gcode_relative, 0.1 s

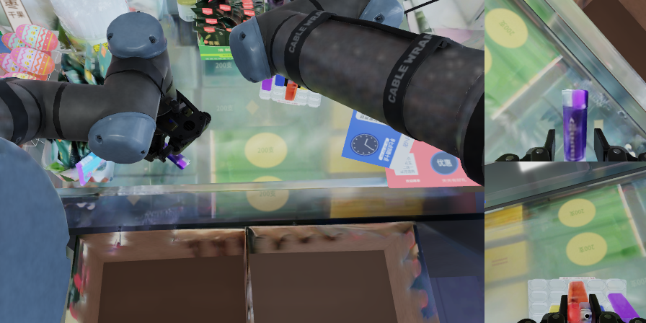R 603 -138 78, 0 0 -100, 22 98 0, 23. L 488 113 15, 0 0 -100, -74 68 0, 40. Camera 75 -6 751, 46 -3 -89, -4 -100 1

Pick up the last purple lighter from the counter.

T1 G91 G1 X0.0 Y0.0 Z0.0 A0.0 B0.0 C0.0 S0.1
T2 G91 G1 X0.0 Y0.0 Z0.0 A0.0 B0.0 C0.0 S0.0
